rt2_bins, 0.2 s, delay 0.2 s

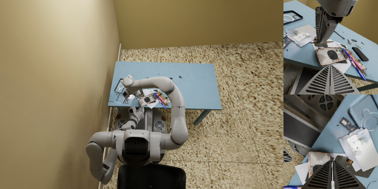R 480 25 62, 15 -20 -97, 81 58 0, 4. L 373 -16 66, 77 -28 -57, 2 -89 45, 0. Camera -196 -41 1354, 48 3 -88, 4 -100 -1

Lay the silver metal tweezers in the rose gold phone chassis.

0 126 112 120 128 127 122 253 128 128 128 128 128 128 255
